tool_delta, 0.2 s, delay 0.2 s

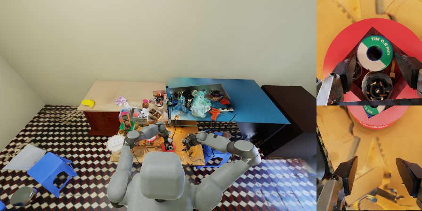R 257 1191 558, -34 93 13, 36 1 93, 55. L 133 1271 606, 33 91 -27, -64 0 -77, 54. Camera 1317, 0 72 69, 100 -1 0

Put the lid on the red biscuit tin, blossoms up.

R587529557505505489501 L438518446507499483500
